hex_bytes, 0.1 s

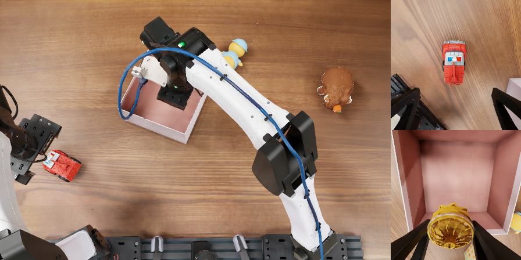R -38 743 335, -11 99 12, 37 -7 92, 51. L -337 728 181, -3 100 6, 43 -4 90, 92. Camera 884, 1 95 31, 100 -1 0

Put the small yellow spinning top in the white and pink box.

8038178337FB7E3816E448008008008008008000E3
